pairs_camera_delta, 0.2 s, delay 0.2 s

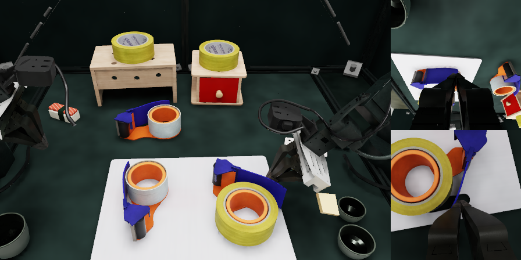R 146 88 601, -63 57 53, 8 -63 77, 0. L -269 20 549, 42 65 63, -15 -64 76, 0. Camera 510, 2 -77 -63

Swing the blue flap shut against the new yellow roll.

R: position x=-9 y=+10 z=-11 | L: position x=+0 y=+0 z=+0 rotation rx=+0.0 ry=-0.1 rz=-0.1
